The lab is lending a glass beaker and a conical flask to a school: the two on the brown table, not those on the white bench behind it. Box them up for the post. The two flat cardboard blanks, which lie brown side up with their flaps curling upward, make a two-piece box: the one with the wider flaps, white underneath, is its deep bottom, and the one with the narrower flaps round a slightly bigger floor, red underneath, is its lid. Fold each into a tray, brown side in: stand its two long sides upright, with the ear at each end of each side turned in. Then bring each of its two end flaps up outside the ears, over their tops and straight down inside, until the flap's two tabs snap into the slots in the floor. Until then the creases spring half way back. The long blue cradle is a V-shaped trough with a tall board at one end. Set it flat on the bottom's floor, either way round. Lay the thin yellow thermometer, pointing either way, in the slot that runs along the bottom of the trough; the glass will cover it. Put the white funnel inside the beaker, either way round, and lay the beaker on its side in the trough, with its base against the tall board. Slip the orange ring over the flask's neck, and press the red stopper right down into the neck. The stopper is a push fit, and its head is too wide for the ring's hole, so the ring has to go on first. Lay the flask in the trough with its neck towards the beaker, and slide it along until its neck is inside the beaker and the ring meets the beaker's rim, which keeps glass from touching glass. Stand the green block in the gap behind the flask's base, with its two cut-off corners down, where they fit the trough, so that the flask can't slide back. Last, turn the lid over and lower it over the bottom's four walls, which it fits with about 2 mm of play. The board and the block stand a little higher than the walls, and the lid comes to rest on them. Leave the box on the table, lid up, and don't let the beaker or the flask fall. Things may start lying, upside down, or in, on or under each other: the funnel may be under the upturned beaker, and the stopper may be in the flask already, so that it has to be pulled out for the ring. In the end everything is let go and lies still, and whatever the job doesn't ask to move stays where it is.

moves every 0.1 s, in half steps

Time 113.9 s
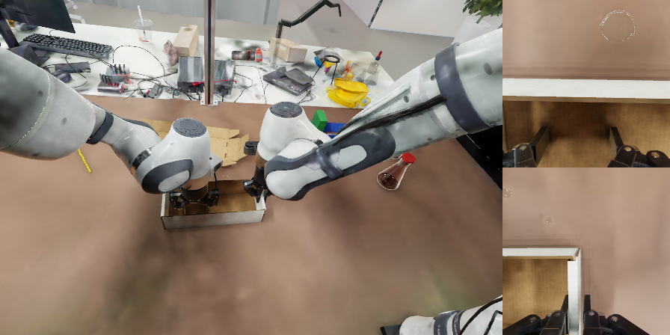C550 R526668359501600500599499515016e593524300 L475680351500600499599500516070e408539288

L504540498
R499500502499500502484 L504540498
R499500502499500502484 L504540498
R500500500500500500486 L504540498
R502502501500500500490 L503540497e512524510
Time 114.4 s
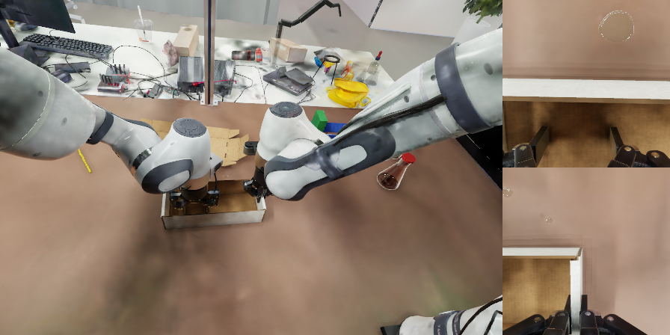C550 R526668359501600500599500515010e593524300 L475680351500600500599500516070e408539288

R502502501500500500490 L503540497
R500500503500500500490 L503540497
L503540497
L503540497
L503540497
L503540497
L503540497
L503540497
L503540497
L503540497
L503540497
L503540497
L503540497
L503540497
L503510497
L501480496
L501450496
L501444496
R497500497 L498416493
R497500497 L496398489
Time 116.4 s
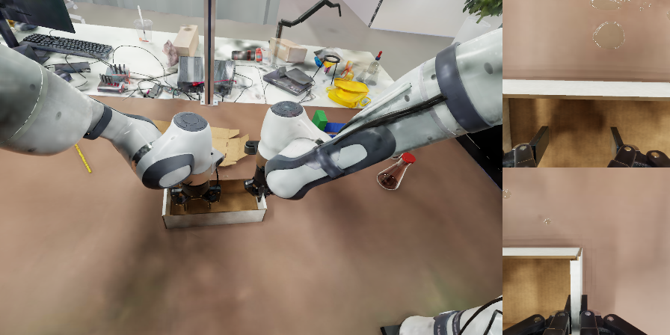C550 R526668359500600500599500515010e593524300 L476675352500600501599499516070e407537287

R497500497 L494382485
R497500497 L494400482
R497500497 L489398478
R497500497 L484400476
R497500497 L479394475
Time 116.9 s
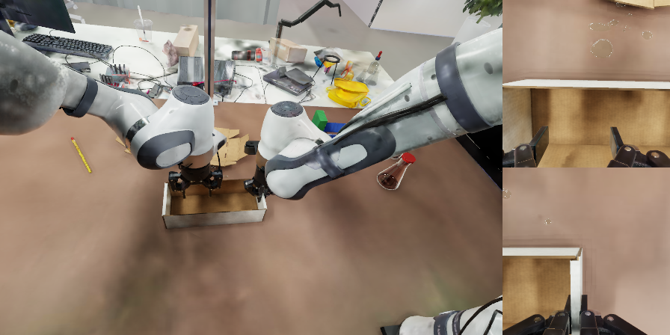C550 R526668359500600500599500515010e593524300 L476658354499600502599500516070e403530282

R497486495 L455400476
R498472493 L432412475
R500458490 L412424471494500498500
R502460491 L423446467494502498500
R513468469498504499490 L418450464494504498500
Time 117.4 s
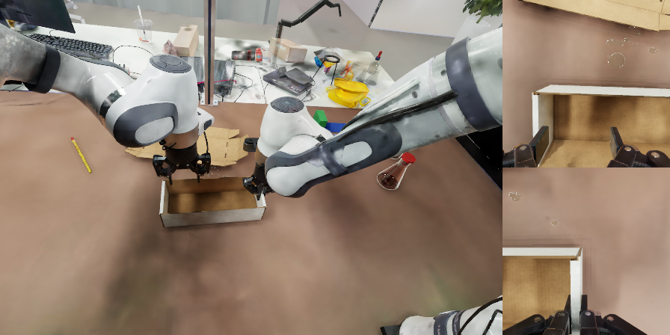C550 R525664359500600500599500516010e594523298 L466646356499600502598500519070e396522277

R519478446498506499490 L416450464494504498500
R527486424497510497490 L407446465494504498500
R527488429498510499490 L420452465494504498500
R524494442498508499490 L416450467496504499500
R520500457500508500490 L413448464496504499500
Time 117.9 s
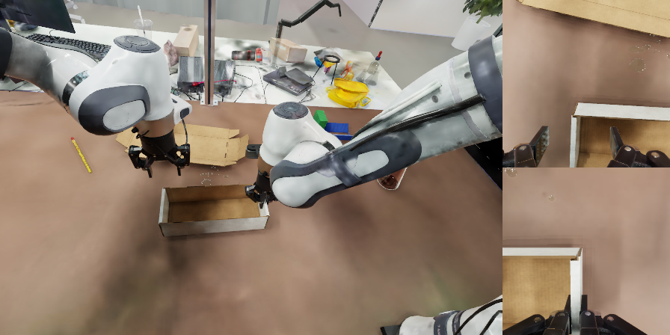C550 R527662350502600499599499514010e596520294 L453640356499600502598501519070e389517272

R518508466502508501490 L406446466496504499500
R513510475502508501490 L422452466495504496500
R510514482503506503490 L419450466495504496495
R507518488503506503490 L414450465495504496495
R505522491 L406448466496504499500
